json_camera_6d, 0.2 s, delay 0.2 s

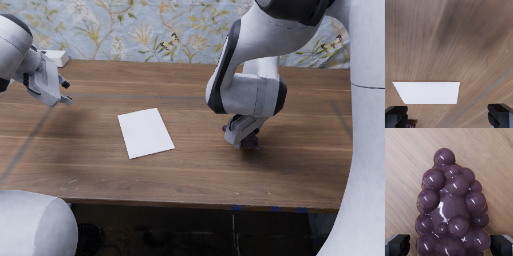R 168 27 888, -2 76 65, 69 -46 56, 78. L -366 -105 850, 56 45 70, -37 -61 70, 77. Camera 641, 2 -76 -65
{"right": {"position": [0.168, 0.027, 0.888], "rotation": [-0.722, -0.460, 0.517, 0.691, -0.458, 0.559], "gripper": 0.078}, "left": {"position": [-0.366, -0.105, 0.850], "rotation": [-0.739, 0.650, 0.175, -0.373, -0.612, 0.697], "gripper": 0.077}}

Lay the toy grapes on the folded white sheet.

{"right": {"position": [0.167, 0.029, 0.894], "rotation": [-0.725, -0.461, 0.511, 0.688, -0.456, 0.565], "gripper": 0.078}, "left": {"position": [-0.366, -0.105, 0.850], "rotation": [-0.739, 0.650, 0.175, -0.373, -0.612, 0.697], "gripper": 0.078}}
